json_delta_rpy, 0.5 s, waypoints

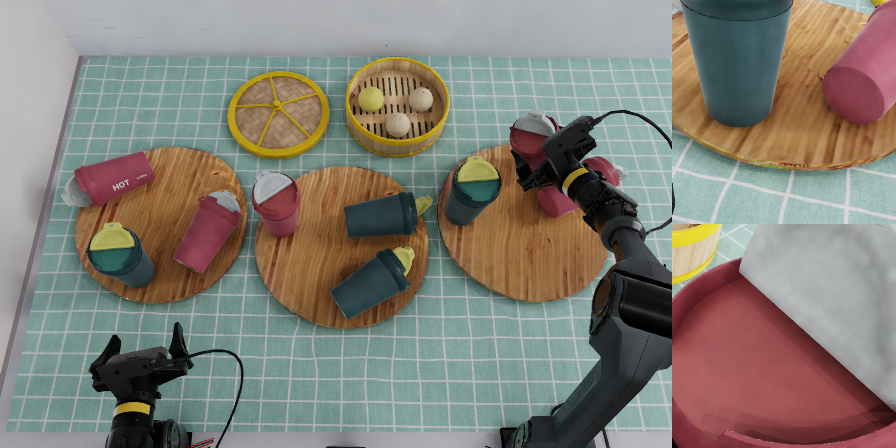R 540 -358 124, 87 25 -42, 44 -80 41, 77. L 164 332 105, 91 15 -40, 19 -98 7, 100. Camera 6 1 969, 39 2 -92, 2 -100 -1

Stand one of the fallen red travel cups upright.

{"right": {"position": {"x": 14.7, "y": 18.5, "z": 4.0}, "rotation": {"roll": 18.1, "pitch": 1.2, "yaw": 4.2}, "grip": 0.66}, "left": {"position": {"x": 0.0, "y": 0.0, "z": 0.1}}}
